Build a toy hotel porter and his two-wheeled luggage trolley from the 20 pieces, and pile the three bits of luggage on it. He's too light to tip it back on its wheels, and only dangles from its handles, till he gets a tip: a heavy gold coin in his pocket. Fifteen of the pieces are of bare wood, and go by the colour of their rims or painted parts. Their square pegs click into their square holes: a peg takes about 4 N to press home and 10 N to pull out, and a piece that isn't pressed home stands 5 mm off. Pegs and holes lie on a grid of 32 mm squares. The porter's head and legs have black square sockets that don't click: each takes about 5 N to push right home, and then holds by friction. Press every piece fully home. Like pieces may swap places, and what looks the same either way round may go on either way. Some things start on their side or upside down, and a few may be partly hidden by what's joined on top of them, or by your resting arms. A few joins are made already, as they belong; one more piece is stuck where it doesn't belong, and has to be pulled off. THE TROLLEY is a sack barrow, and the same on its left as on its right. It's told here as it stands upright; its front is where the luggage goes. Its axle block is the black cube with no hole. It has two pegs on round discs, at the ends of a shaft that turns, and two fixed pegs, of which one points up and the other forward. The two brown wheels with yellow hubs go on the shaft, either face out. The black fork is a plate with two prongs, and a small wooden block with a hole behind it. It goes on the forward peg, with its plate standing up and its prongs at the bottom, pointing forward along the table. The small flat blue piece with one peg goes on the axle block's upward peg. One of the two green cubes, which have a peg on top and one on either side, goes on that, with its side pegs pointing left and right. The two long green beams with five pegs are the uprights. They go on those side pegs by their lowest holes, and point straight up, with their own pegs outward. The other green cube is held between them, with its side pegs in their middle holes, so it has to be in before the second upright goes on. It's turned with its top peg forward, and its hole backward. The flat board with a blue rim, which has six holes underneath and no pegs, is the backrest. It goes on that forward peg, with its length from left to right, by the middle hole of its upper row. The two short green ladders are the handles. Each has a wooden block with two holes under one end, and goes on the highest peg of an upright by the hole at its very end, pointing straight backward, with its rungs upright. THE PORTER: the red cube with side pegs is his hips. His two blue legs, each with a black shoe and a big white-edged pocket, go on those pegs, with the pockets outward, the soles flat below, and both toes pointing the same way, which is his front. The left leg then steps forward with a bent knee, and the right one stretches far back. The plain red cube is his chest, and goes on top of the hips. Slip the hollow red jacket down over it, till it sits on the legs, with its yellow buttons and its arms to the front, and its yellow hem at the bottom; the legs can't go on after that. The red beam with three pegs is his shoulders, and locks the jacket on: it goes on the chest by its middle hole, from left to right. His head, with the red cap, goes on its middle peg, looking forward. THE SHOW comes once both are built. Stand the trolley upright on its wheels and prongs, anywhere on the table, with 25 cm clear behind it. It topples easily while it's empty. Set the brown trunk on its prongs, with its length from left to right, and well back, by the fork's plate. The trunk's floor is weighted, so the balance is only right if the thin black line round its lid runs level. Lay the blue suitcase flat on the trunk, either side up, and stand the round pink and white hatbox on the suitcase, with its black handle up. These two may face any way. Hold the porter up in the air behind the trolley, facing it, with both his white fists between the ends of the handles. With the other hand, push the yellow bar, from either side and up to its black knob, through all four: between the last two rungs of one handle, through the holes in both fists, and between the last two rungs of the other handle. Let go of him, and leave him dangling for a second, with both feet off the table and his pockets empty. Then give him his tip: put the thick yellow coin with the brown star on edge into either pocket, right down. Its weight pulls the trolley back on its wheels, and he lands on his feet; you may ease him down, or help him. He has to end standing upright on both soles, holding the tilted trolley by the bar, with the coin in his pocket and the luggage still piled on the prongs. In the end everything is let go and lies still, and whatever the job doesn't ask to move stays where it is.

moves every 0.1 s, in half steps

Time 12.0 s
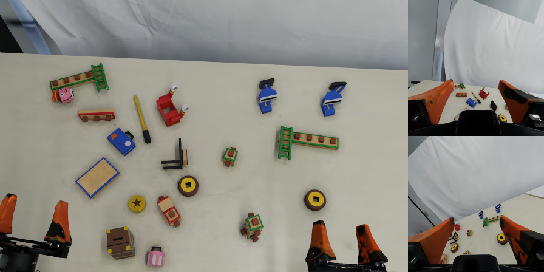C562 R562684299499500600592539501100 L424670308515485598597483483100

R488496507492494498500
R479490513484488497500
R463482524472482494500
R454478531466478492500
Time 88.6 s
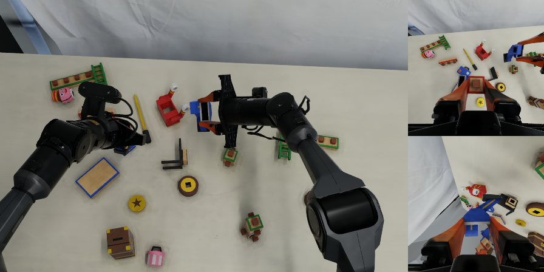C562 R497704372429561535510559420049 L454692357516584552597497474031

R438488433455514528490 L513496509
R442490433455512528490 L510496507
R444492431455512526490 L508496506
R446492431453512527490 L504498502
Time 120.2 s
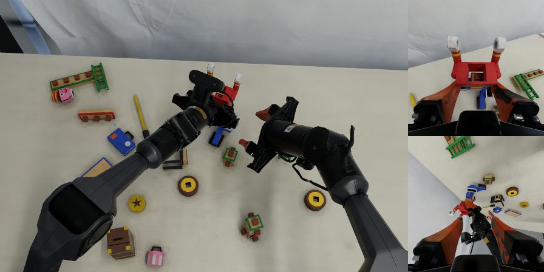C562 R524689353458574552453532418063 L507710386532567567589502455067

L490504497478500509490
L488512495488498507490
L490510497494498502490
L492504498
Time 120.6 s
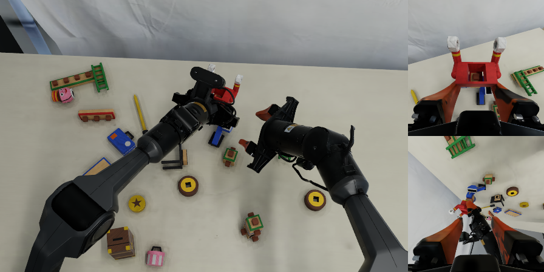C562 R524689353458574552453532418063 L507711385531571563589502454067

L492502500
L492502500
L492502500
L492502500
L494500500
L494498502
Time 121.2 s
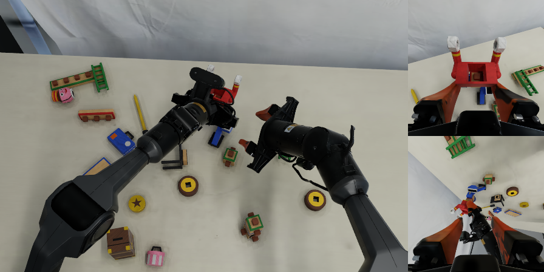C562 R524689353458574552453532418063 L506712385530572563589502455067

L496498500
hold
hold
hold
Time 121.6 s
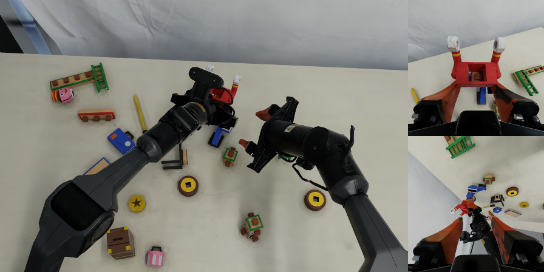C562 R524689353458574552453532418063 L506712385530572562589501455067

hold
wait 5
L502498500502502500490
L502498500502504498490
L502500500
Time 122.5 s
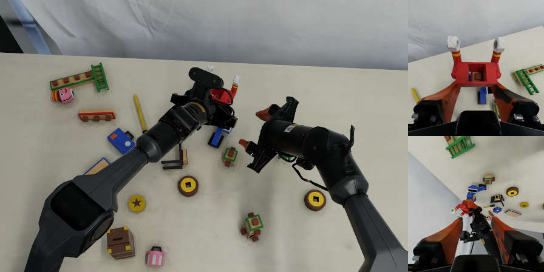C562 R524689353458574552453532418063 L506713385530573562589502455067

L504500502
L504502502
L504502502
L504504502
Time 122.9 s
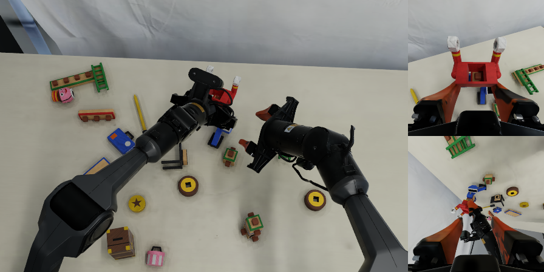C562 R524689353458574552453532418063 L506713385531572562589501454067

L502506502
L502508502
L502510502
L502510502
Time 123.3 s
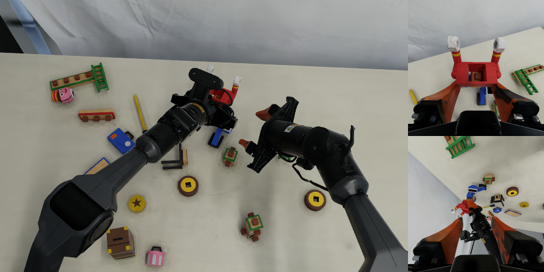C562 R524689353458574552453532418063 L506713385532572562589501454067

L502510500
L500510500
L500510500
L500510500
L500510500
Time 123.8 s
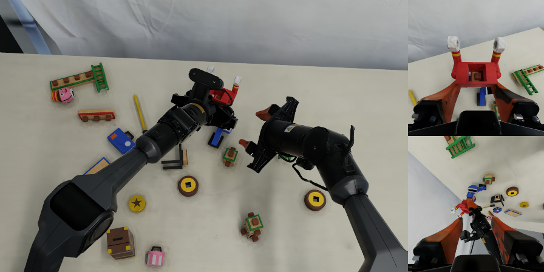C562 R524689353458574552453532418063 L506713385532571562589501454067

L500510500
L498508500
L498508500
L498508500
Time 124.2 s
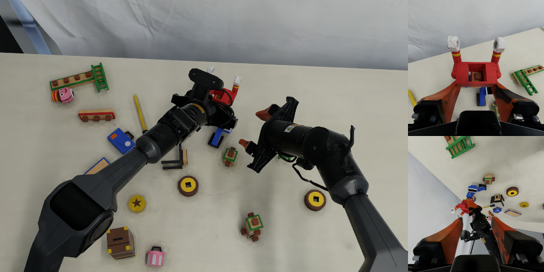C562 R524689353458574552453532418063 L507713385532571563589500454067

L498508500
L498506500
L500506500
L498506500
L498506500
L500506500
L500504500
L500504500
L500504500
L500504500
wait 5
L498494498
L498486498
L504490496498500504490
L508494496496500508490
L508496496496500506490
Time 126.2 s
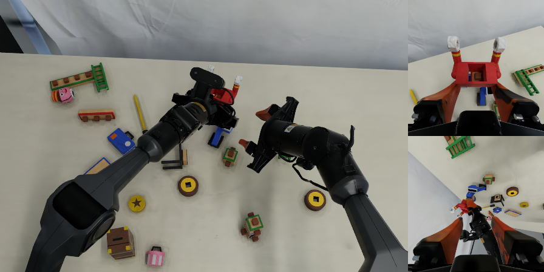C562 R524689353458574552453532418063 L507713386530573562589502454067

L506498496
L504500494
L504500496
L502504496
L502506496
L504508496
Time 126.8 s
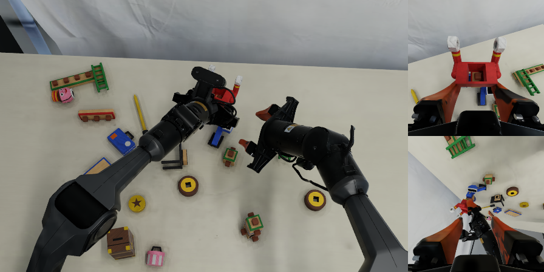C562 R524689353458574552453532418063 L507713386529573562589503454067

L504510496
L504510496
L504508494
L504508494
L504508494
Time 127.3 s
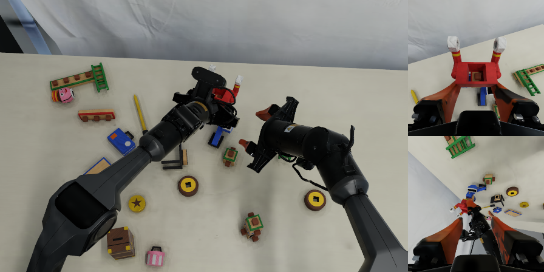C562 R524689353458574552453532418063 L507713386529573562589503454067

L502508494
L502508496
L500508496
L498508496
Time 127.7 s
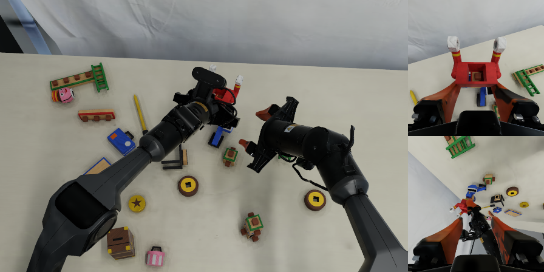C562 R524689353458574552453532418063 L507713386530572562589503454067

L500508496
L498498496
L500490496
L504492494
L508494494496500504490
L508494496
L508496496
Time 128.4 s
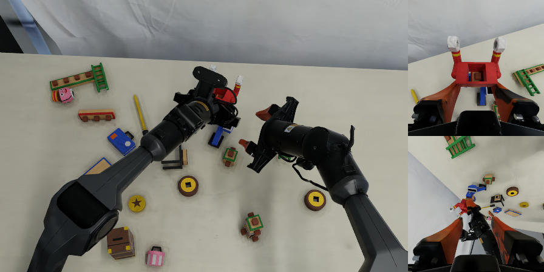C562 R524689353458574552453532418063 L507713386529573561589503454067

L506498496
L506500496
L506502496
L506504496
L506508496
L506510496
L506508496
L506508496
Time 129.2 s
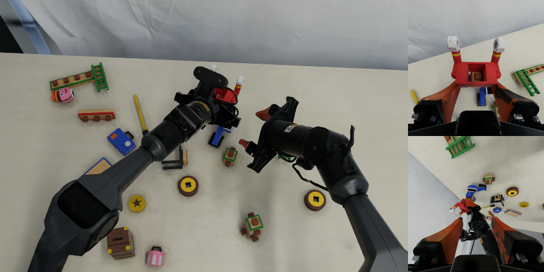C562 R524689353458574552453532418063 L508713386529573562589504454067

L504508494
L504510496
L504508496
L504508496
L502508496
L502508496
L502508496
L500506496
L500508498
L498508498
L498506498
L498498498
L498492498
L498492498498500506490
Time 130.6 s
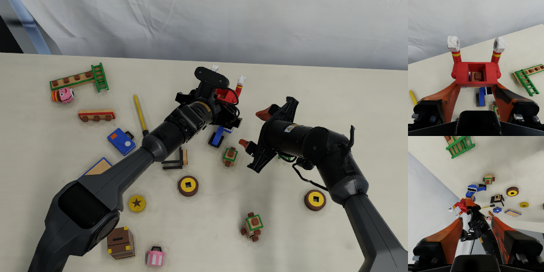C562 R524689353458574552453532418063 L508713386529573562589504454067

L498492500498502508490
L498494500498502506490
L498496500
L496498500
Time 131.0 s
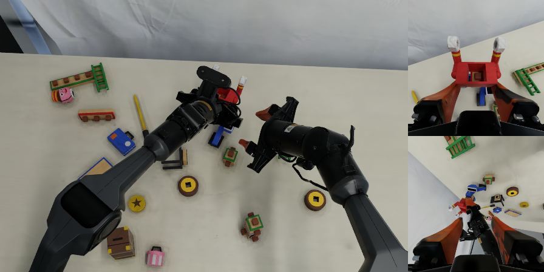C562 R524689353458574552453532418063 L509713386528574561588506453067

L496498500
L496502500
L496504500
L496506498
L494510498
L494508498
L494510498
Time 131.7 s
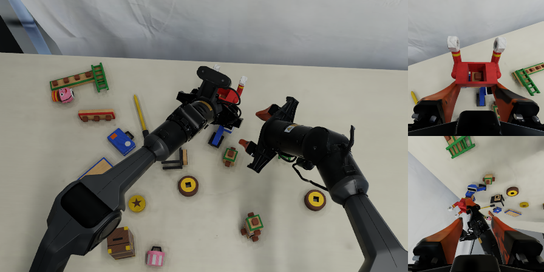C562 R524689353458574552453532418063 L509713386528574561588505453067

L494510498
L494508498
L494508498
L494508498
L494508498
L494510498
L494500498
L494492498
L500494496498500504490
L508494496498500506490
L512494493498502506490
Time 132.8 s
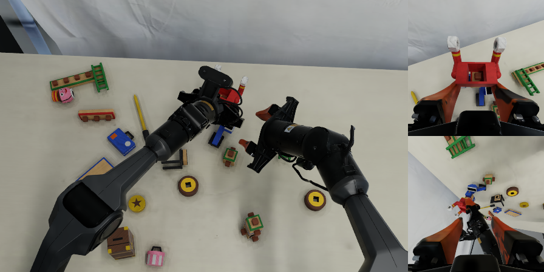C562 R524689353458574552453532418063 L510714385527575560588507453067

L508496494
L502484502
L500472508506500498490
L500472508506500498490
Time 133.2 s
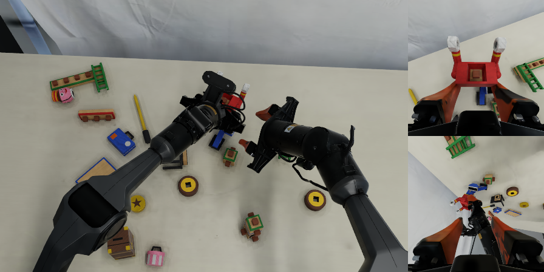C562 R524689353458574552453532418063 L510717384525577558587508452067

L500476508506500498490
L500476508506498496490
L500478508504498496490
L500480508504500496490
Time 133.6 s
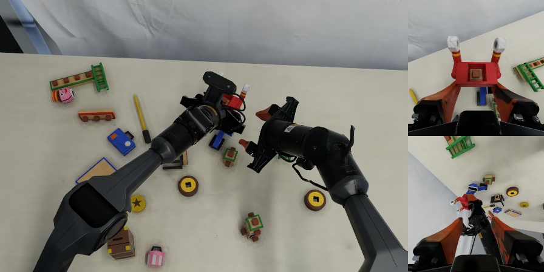C562 R524689353458574552453532418063 L510717384524577559587509452067

L500480508504500496490
L500478508504500496490
L500478508506498496490
L500478508506498496490
L500478508504500494490
L500478508504500494490
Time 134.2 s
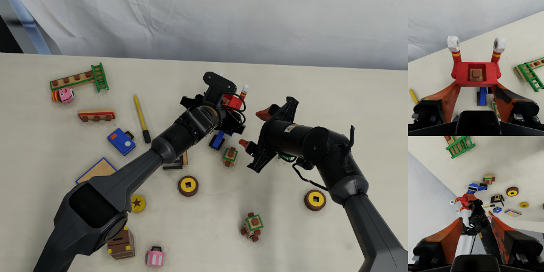C562 R524689353458574552453532418063 L510717383524577559587509452067

L500480508504500496490
L502480506
L502480506
L502482506
L500482506
L500482506
L500484504
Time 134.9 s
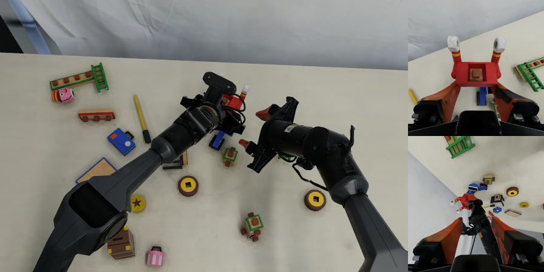C562 R524689353458574552453532418063 L510718383525577558587509451067

L502484504
L500486504
L502486504
L502488504
L502490502
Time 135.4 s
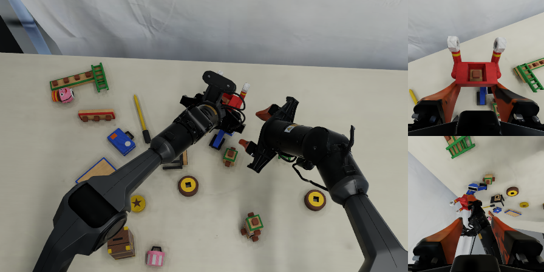C562 R524689353458574552453532418063 L510716384525577559587509452067

L502494502
hold
hold
hold
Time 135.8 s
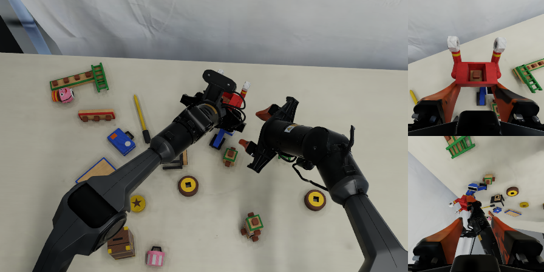C562 R524689353458574552453532418063 L511715384526576559587508452067

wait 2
L500510500
L498516500
L496522500
L494528500
L492530500
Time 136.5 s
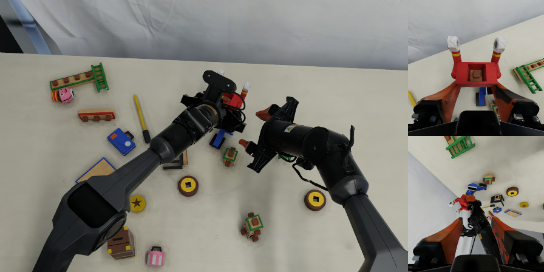C562 R524689353458574552453532418063 L511716384527575560587508451067

L492532498
L492536498
L492532498
L492528498
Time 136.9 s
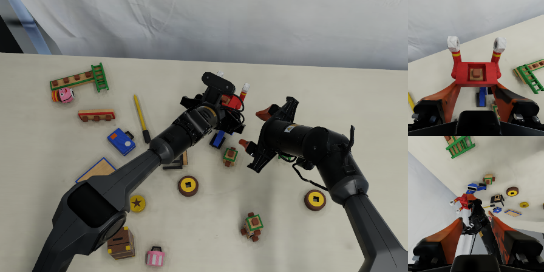C562 R524689353458574552453532418063 L511718384527575560587507451067

L494524498
L492524498
L492524498
L494524496
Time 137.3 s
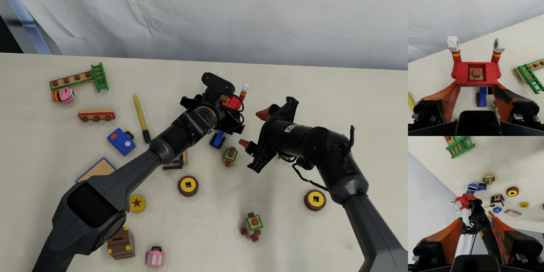C562 R524689353458574552453532418063 L510718384527575560587508451067

L494522496
L496516498
L498510498
hold
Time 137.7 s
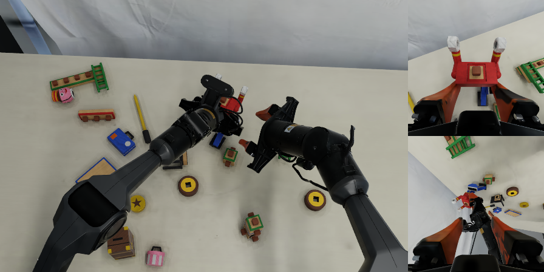C562 R524689353458574552453532418063 L510721384526576560587508452067

hold
hold
L502500500500500500532
L500500500500500500532
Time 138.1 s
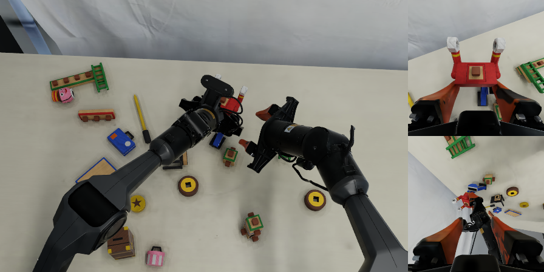C562 R524689353458574552453532418063 L510721384526576560587508452082

L500500498500500500526
L500500500500500500507
hold
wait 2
L497484486
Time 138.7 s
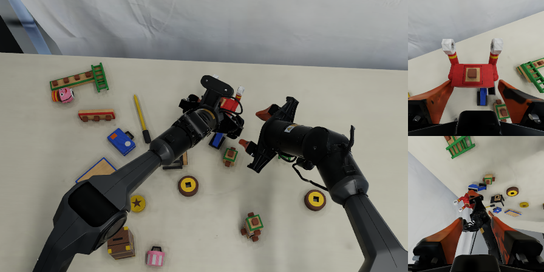C562 R524689353458574552453532418063 L509721384526576559587508452098

L491468472
L469436478504494498500
L449400489510490493500
L427392522515482489500
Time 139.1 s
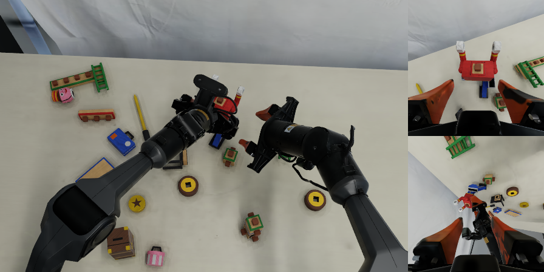C562 R524689353458574552453532418063 L504713381524575561589509455098

L409398553519476487500
L405424563517474487500
L409444555514476491500
L420454546512480493500
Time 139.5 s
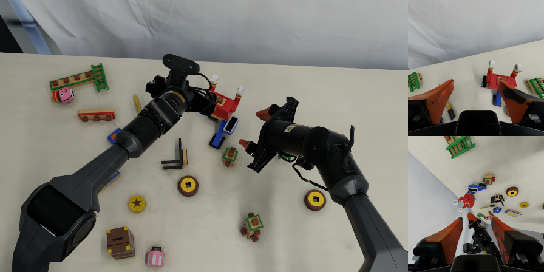C562 R524689353458574552453532418063 L489702391519568571595507468098

L444466531510486495500
L441470529510486495500
L433472530510484493500
L422472534510482493500
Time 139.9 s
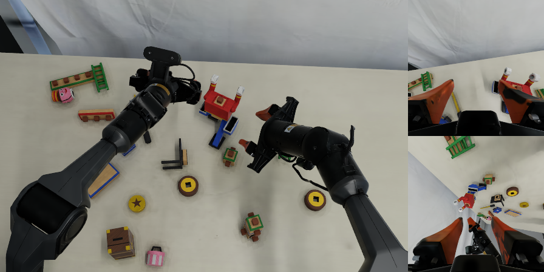C562 R524689353458574552453532418063 L479699396514565575597506477098

L435474529508484496500
L435480525506486496500
L429486526506484498500
L419488528506482496500
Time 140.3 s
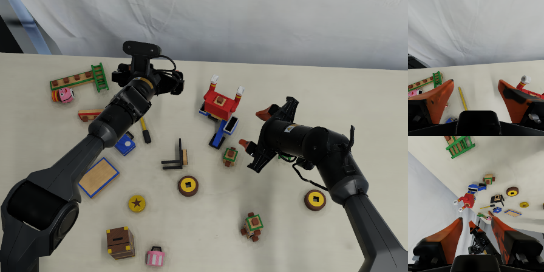C562 R524689353458574552453532418063 L468698401508563577599505486098

L433486522506486498500
L431490520506486498500
L429494518506486498500
L419498520504482498500
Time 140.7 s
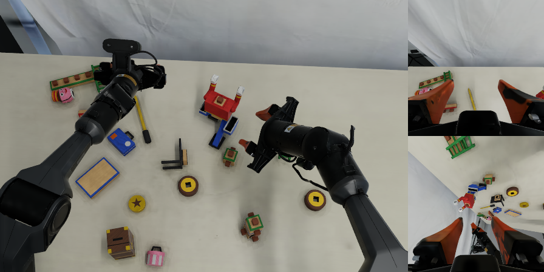C562 R524689353458574552453532418063 L456699404502561579600504494098

L433496516504486498500
L431500514502486498500
L427508512502486498500
L417512512502484498500
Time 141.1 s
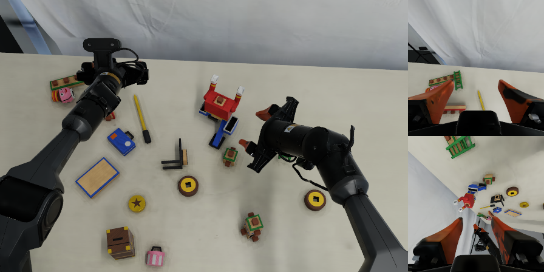C562 R524689353458574552453532418063 L444700407496561579600503503098

L432508510502486498500
L434514506500486498500
L432524504498486498500
L422534502496486498500
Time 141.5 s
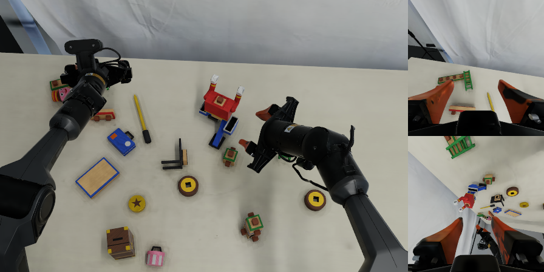C562 R524689353458574552453532418063 L433703408490561579599502511098

L434530502496488500500
L436538499496488500478
L436548495494488500478
L430554494492488498488
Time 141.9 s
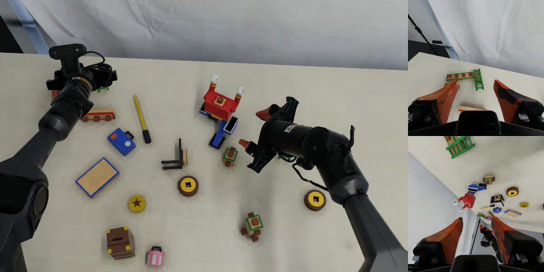C562 R524689353458574552453532418063 L422709408485562577598502517077

L442546493492490498500
L443550489492490498500
L445554487492488498500
L439562483490488499500
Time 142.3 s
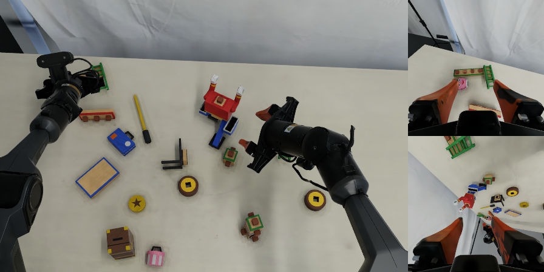C562 R524689353458574552453532418063 L413716406481565573597502523076

L447552487490490499500
L453550484490492499500
L461544484492492498500
L467544484492492498500
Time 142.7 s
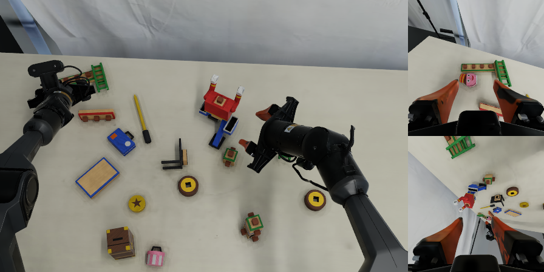C562 R524689353458574552453532418063 L406724404479569569596502527076

L471540486492494498500
L475534487494494500500
L481522491496496500500
L486520497
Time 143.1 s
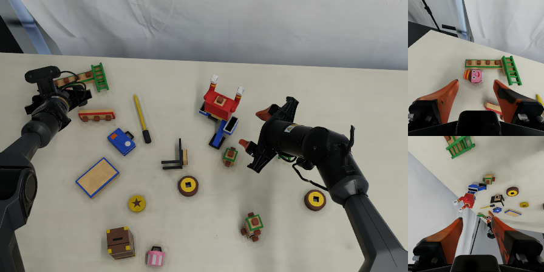C562 R524689353458574552453532418063 L403728402477571567595503530076

L486520501
L486520503496498500500
L486520505
L486516507
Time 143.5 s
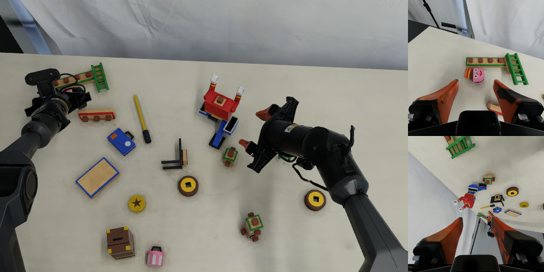C562 R524689353458574552453532418063 L402731402477572566595503530076

L488510507
L490504507
L492500504
L494498504
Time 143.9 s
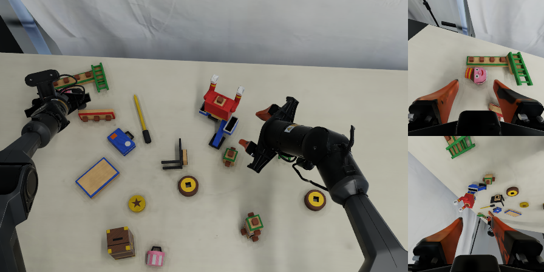C562 R524689353458574552453532418063 L401733403477572565595503530076

L494496504
L494498504
L494498504
L494498502
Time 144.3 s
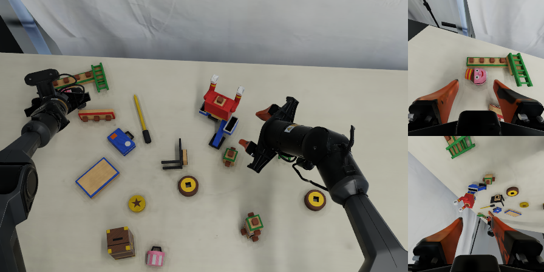C562 R524689353458574552453532418063 L401733403477572566595503530076

L496498500
hold
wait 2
L498510508
L497518514502502502500
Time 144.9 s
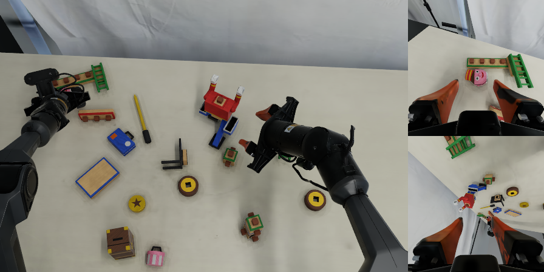C562 R524689353458574552453532418063 L400733404477572566595503530076

L495524518
L495524520
L497518520
L499514516
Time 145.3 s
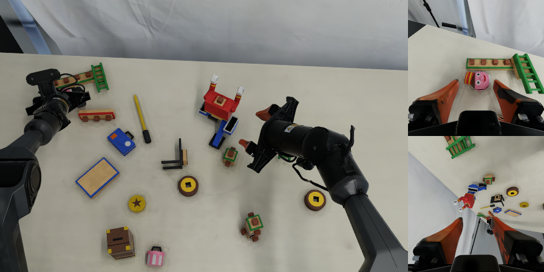C562 R524689353458574552453532418063 L399737407476571566595504530076

L501512514
L501512514
L499512514502502500500
L501510510
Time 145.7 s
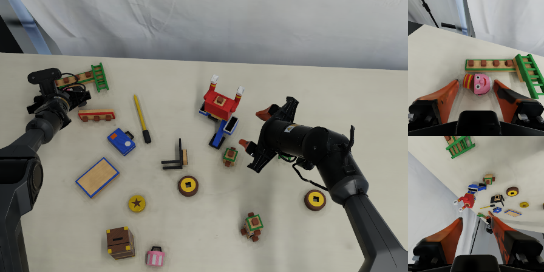C562 R524689353458574552453532418063 L399739409476571566595505530076

L502506506
L502504506
L502500504
L502500504
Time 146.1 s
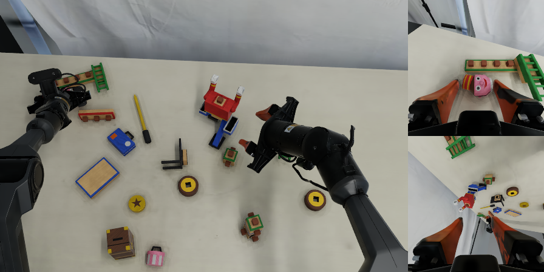C562 R524689353458574552453532418063 L398740409476571567595505530076

L502500502502500498460
L504500502502500498460
L504500502500500498460
L504502500500502498460
